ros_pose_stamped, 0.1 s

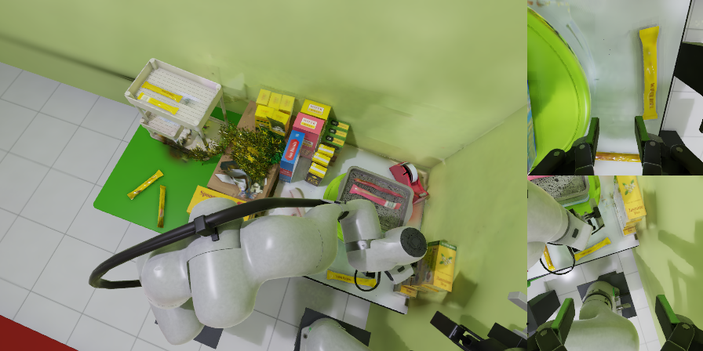R 149 -369 506, 25 -7 -97, -26 -96 0, 91. L 295 -266 138, -2 1 -100, -100 -9 2, 44. Camera 107 26 1134, 33 12 -93, 34 -94 0
right_pose: {position: {x: 0.1492, y: -0.3686, z: 0.5065}, orientation: {x: 0.983, y: -0.131, z: 0.131, w: 0.018}}
right_gripper: {position: 0.0908}
left_pose: {position: {x: 0.2950, y: -0.2665, z: 0.1379}, orientation: {x: 0.739, y: -0.673, z: -0.012, w: 0.004}}
left_gripper: {position: 0.0443}

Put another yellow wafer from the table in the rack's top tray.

right_pose: {position: {x: 0.1493, y: -0.3686, z: 0.5065}, orientation: {x: 0.983, y: -0.132, z: 0.130, w: 0.018}}
left_pose: {position: {x: 0.2667, y: -0.2766, z: 0.1015}, orientation: {x: 0.748, y: -0.664, z: 0.001, w: -0.003}}
left_gripper: {position: 0.0438}
